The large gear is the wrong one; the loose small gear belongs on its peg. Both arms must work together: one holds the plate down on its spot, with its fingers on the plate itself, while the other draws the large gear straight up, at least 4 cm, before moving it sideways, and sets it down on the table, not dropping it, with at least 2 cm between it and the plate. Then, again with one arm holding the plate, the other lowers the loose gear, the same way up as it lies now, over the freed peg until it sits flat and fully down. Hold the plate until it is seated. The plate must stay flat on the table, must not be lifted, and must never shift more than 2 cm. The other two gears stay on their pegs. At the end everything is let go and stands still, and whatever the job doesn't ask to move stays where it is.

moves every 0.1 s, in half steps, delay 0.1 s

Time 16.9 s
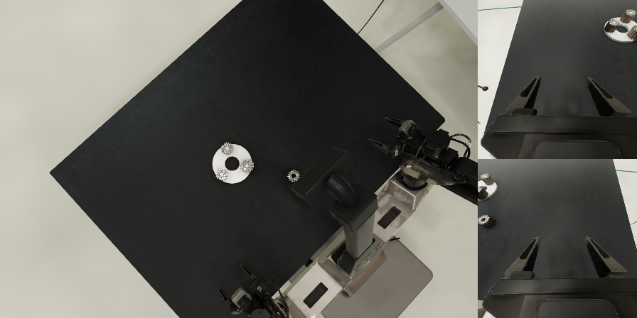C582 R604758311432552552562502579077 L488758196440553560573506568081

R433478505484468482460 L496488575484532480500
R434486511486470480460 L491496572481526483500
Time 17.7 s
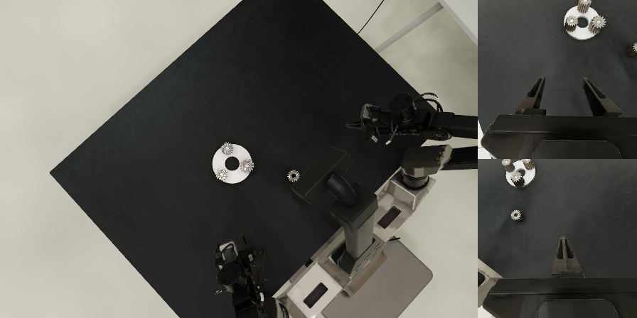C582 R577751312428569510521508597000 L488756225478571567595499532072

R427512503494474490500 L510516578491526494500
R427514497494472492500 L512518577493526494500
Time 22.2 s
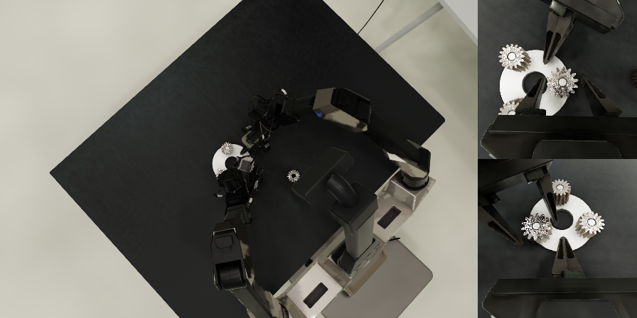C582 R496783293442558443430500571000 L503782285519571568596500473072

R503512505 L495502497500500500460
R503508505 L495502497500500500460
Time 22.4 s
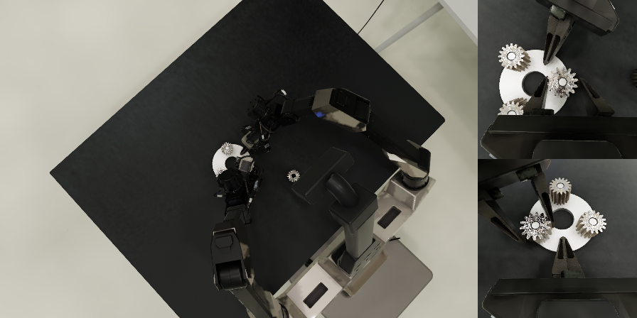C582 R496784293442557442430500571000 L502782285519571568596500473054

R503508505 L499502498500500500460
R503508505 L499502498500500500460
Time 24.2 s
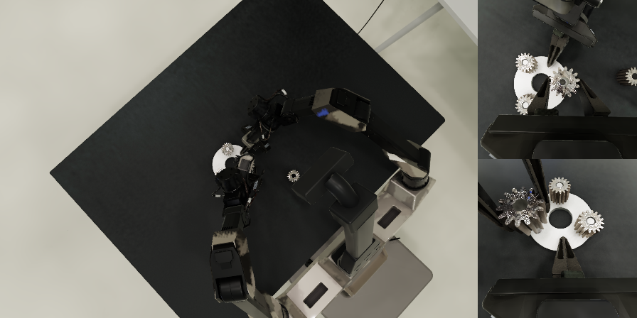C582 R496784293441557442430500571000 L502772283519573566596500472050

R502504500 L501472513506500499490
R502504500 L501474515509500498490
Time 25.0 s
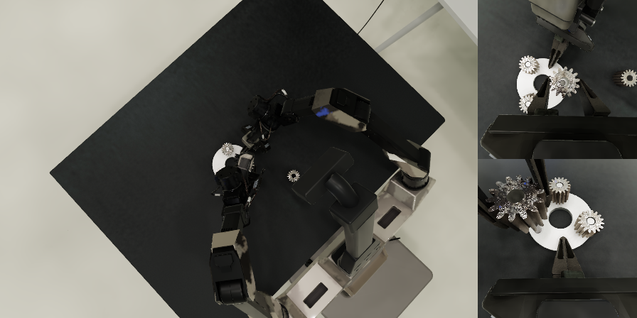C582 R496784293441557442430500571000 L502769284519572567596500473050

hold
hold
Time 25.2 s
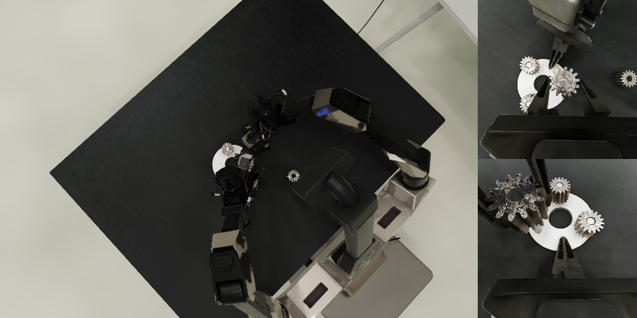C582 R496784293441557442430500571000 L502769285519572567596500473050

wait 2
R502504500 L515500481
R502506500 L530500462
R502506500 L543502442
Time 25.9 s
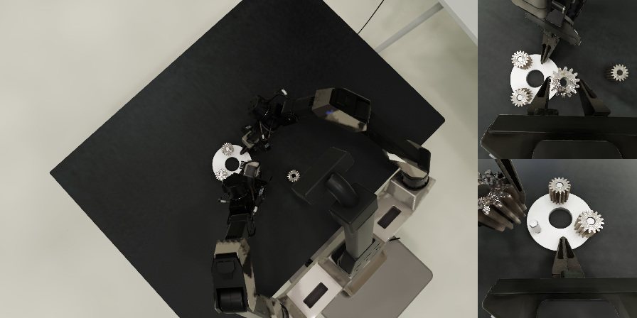C582 R496784293441557442430500571000 L507769278519571568596501473050

R502508500 L544506438
R502508500 L538526445
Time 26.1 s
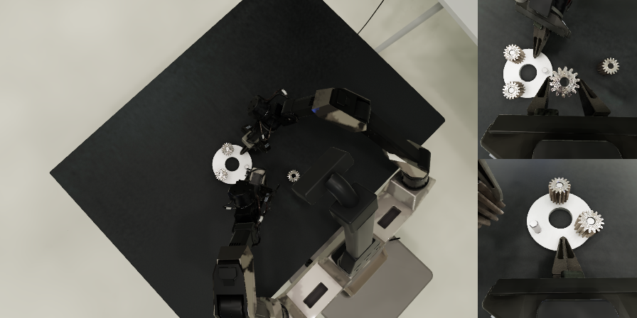C582 R496784293441556442430500571000 L511769273518571568596501473050

R502508500 L534544453
R502508500 L520564468
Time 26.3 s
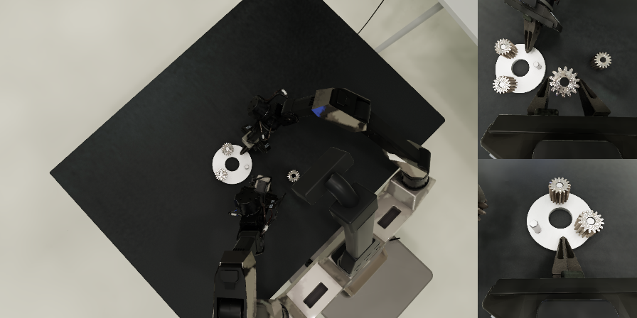C582 R496784293441556442430500571000 L514770268519570569596501473050

R502508500 L511578478494502501490
R502508500 L503568486492500500490
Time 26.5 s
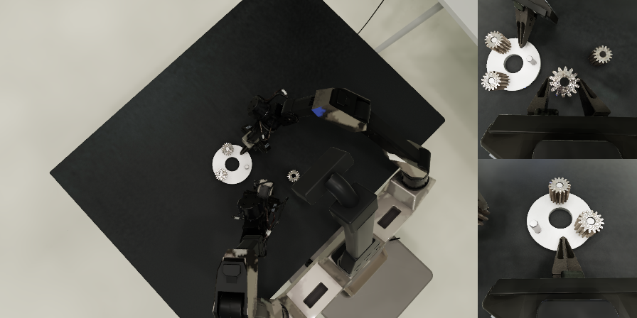C582 R496784293441556442430500571000 L517775267519569570596501473050

R502508500 L499556487491500502490
R502508500 L500538492
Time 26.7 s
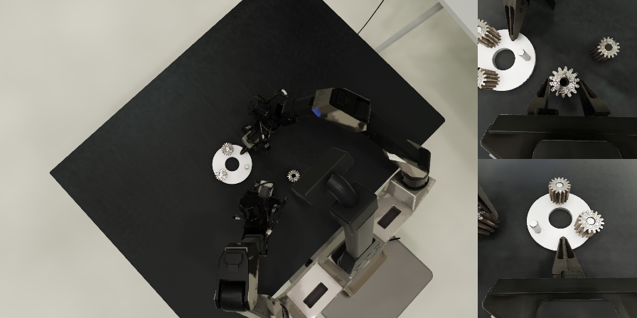C582 R496784293441556442430500571000 L517780266519570568596500472050

R502508500 L498532493
R502508500 L498524491496500501520
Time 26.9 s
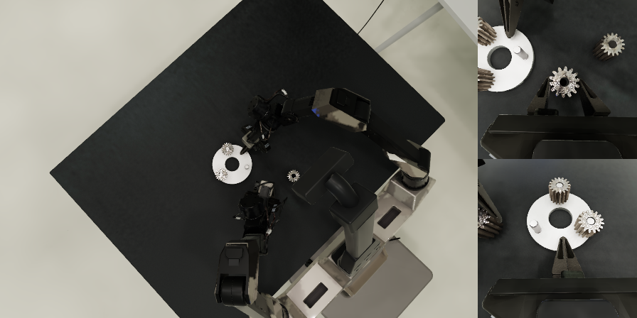C582 R496784293441556442430500571000 L517782266519570568596501472050

R502508500 L498516491496500501520
R502508500 L498512491496500501516
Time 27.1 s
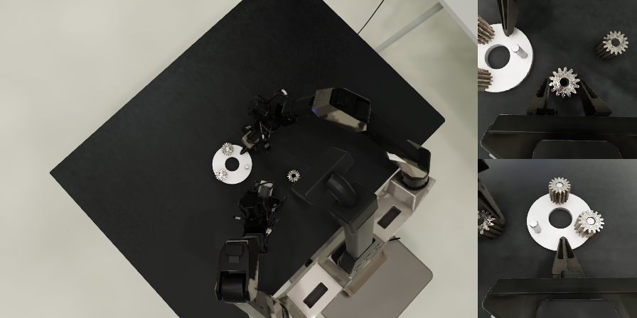C582 R496784293441556442430500571000 L517783266519570569596501472059

R502508500 L499516485494500501500
R502508500 L499516485494500501500
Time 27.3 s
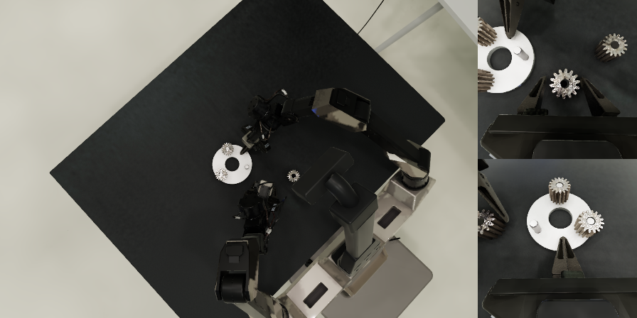C582 R496784293441556442430500571000 L517782267519569570596501473068

R502508500 L499518485492500500500
R502508500 L499516487494500501500
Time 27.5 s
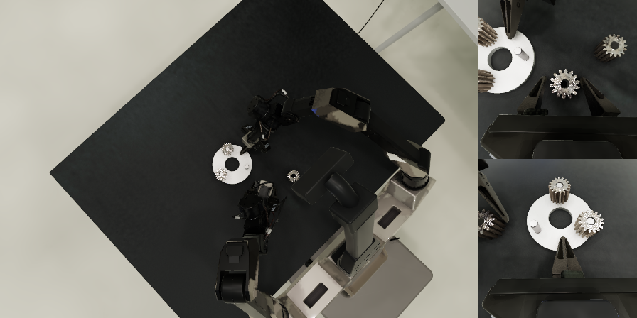C582 R496784293441556442430500571000 L517782267519569570596501473068

R502508500 L498486493
R502508500 L499460494
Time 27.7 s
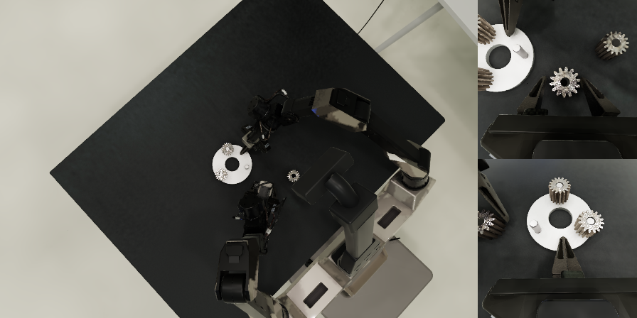C582 R496784293441556442430500571000 L517783265519571568596500472068

R502508500 L507432506
R502508500 L515418516
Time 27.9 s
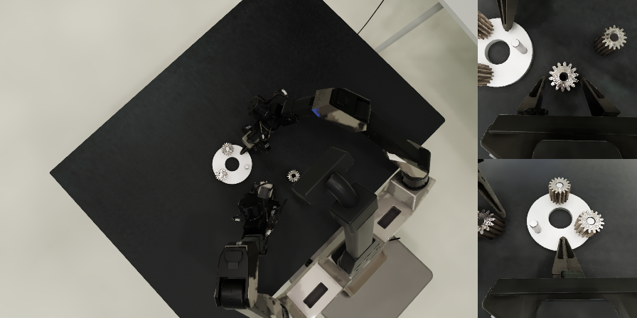C582 R496784293441556442430500571000 L517781264519573566596500472068

R502508500 L538442523
R502508500 L557468530
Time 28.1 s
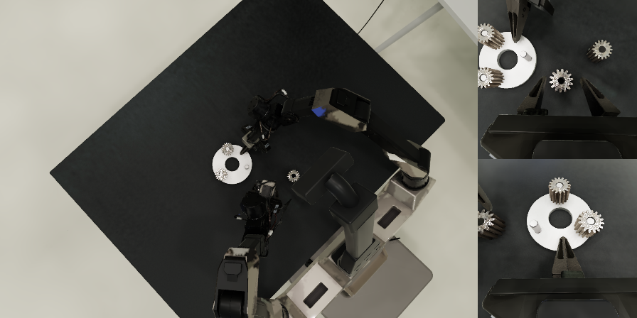C582 R496784293441556442430500571000 L518774266518572567596501473068

R502508500 L574490528
R502508500 L574502524
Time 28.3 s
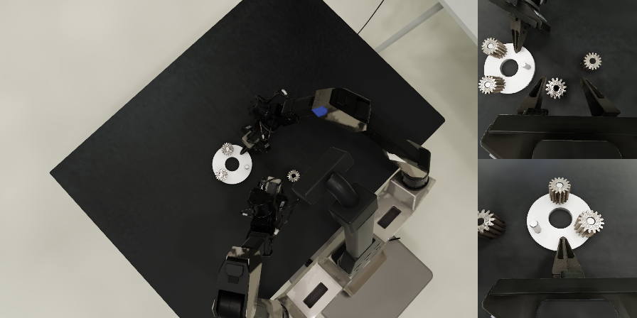C582 R496784293441556442430500571000 L523771269517571569597502474068

R502508500 L550502516
R502508500 L542502514
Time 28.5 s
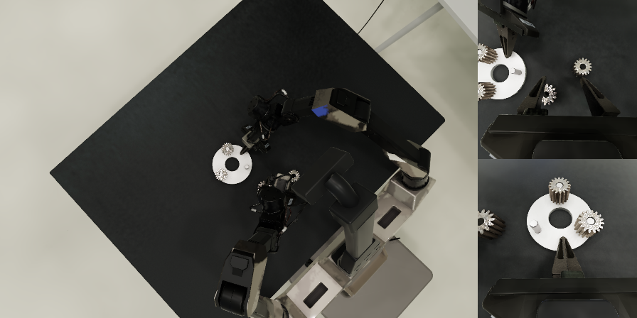C582 R496784293441556442430500571000 L529771270518571568596501473068

R502508500 L539502516
R502508500 L543502517
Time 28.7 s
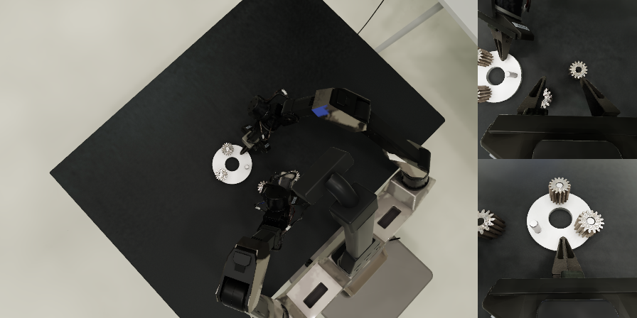C582 R496784293441556442430500571000 L532771272518571568596501473068

R502508500 L536502513
R502508500 L530500511
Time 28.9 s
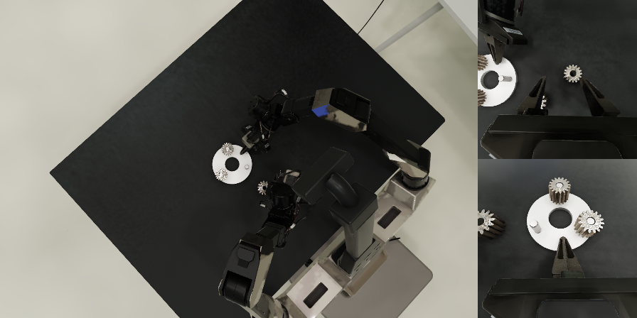C582 R496784293441556442430500571000 L535771273518571568596501473068

R502508500 L524500510
R502508500 L521500507
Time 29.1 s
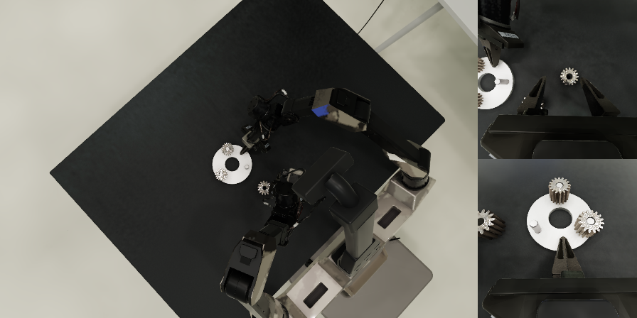C582 R496784293441556442430500571000 L538771274518571568596501473068

R502508500 L519500507
R502508500 L519500507
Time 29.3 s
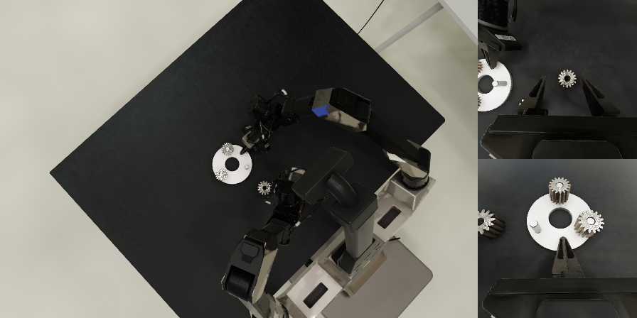C582 R496784293441556442430500571000 L539771275518571568596501473068

R502508500 L519500507
R502508500 L516500504
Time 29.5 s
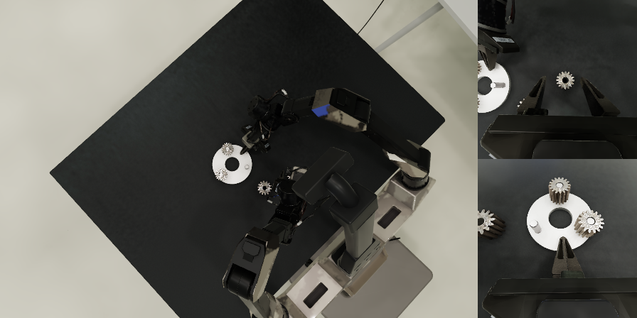C582 R496784293441556442430500571000 L540771276518571568596501473068

R502508500 L512500503
R502508500 L506500501
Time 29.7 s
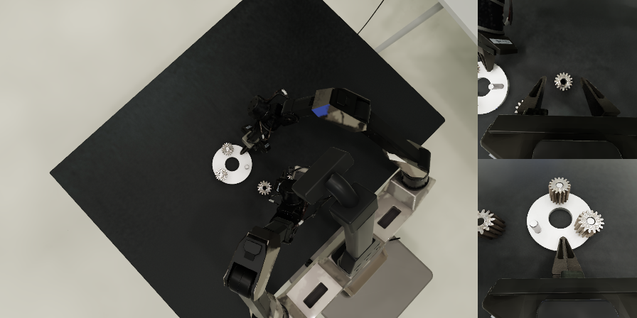C582 R496784293441556442430500571000 L541771276519571568596501473068

R502508500 L504500501
R502508500 L504500501
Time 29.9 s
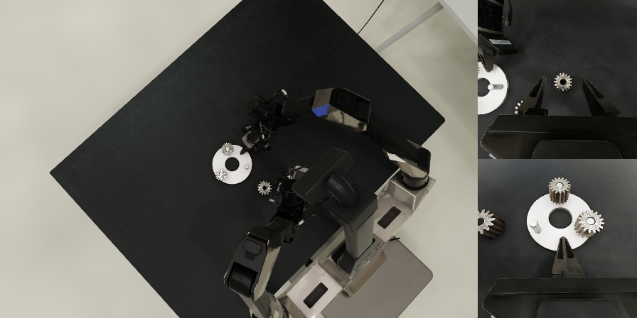C582 R496784293441556442430500571000 L542771276519571568596501473068

R502508500 L504500501
R502508500
R502508500
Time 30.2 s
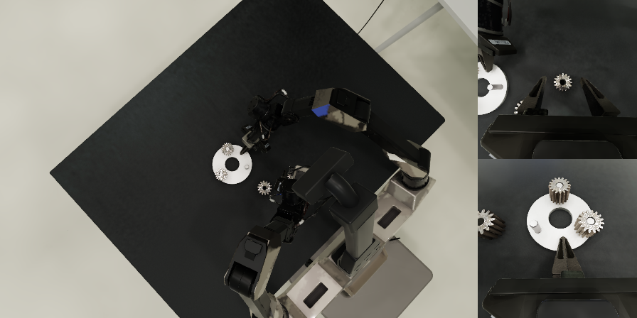C582 R496784293441556442430500571000 L542771276519571568596501473068

R500508500
R502508500
R502508500
R502508500
R502508500
R502508500
R502508500 L500522498
R502508500 L499546498
R502508500 L499562494
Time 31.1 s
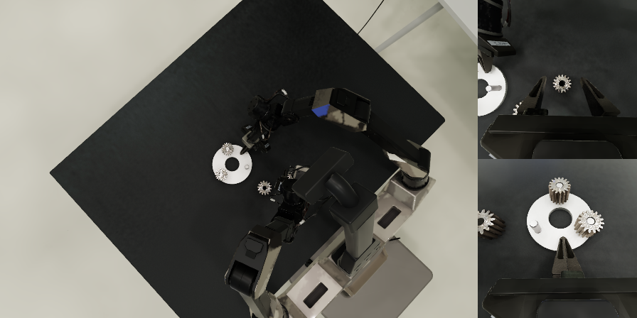C582 R496784293441556442430500571000 L543772277519570569596500473068

R502508500 L496566493
R502508500 L495550495
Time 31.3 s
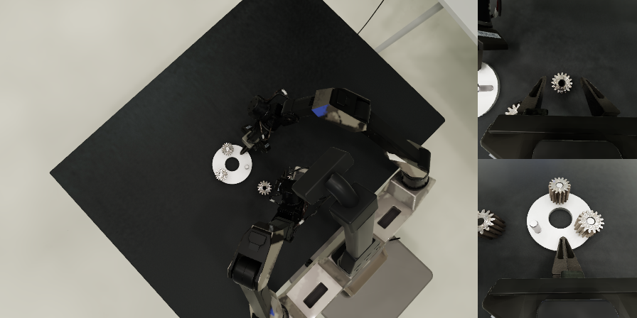C582 R496784293441556442430500571000 L543777276519570569596500473068

R502508500 L495538495
R502508500 L497520497498500501460
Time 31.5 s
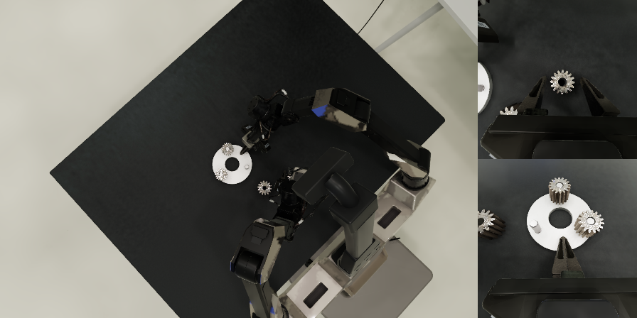C582 R496784293441556442430500571000 L543782276519570569596500473068

R502508500 L497510497498500501460
R502508500 L494504499500500502460
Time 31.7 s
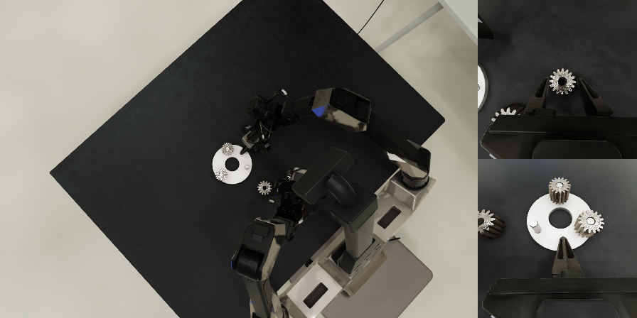C582 R496784293441556442430500571000 L543783276519571568596500473049

R502508500 L496504499500502500460
R502508500 L496502499500500500460
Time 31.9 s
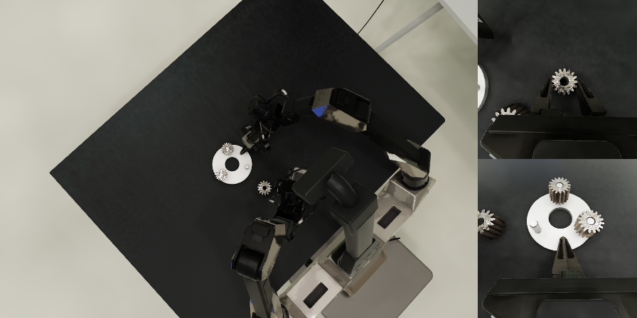C582 R496784293441556442430500571000 L543783276519571568596500473043

R502508500 L494504499500500502460
R502508500 L496476499
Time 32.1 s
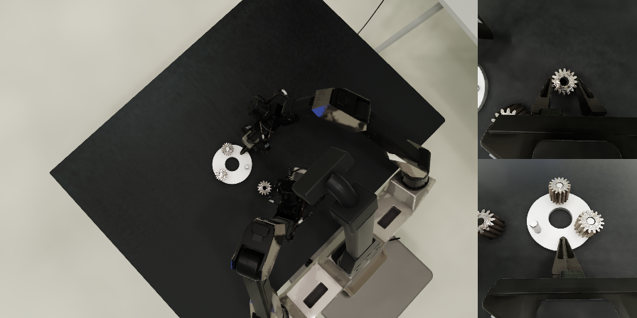C582 R496784293441556442430500571000 L543783276519571568596500473043

R502508500 L496450499
R502508500 L498428500
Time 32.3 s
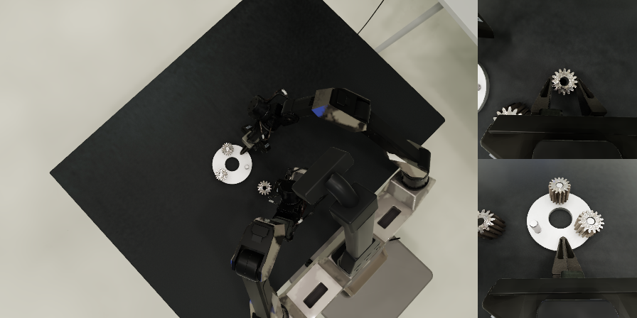C582 R496784293441556442430500571000 L542783275518573566596501472043

R502508500 L504408511507500496490
R502508500 L504426517510498494490
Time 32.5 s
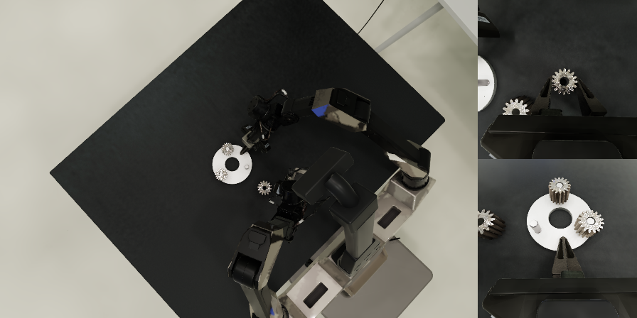C582 R496784293441556442430500571000 L542778273518575564596502471043

R502508500 L503456515510498494490
R502508500 L502480509507498496490
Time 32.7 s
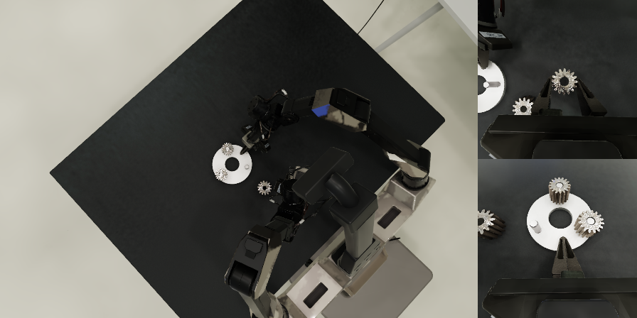C582 R496784293441556442430500571000 L542773275518573566596501472043

R502508500 L502486507
R502508500 L502486507
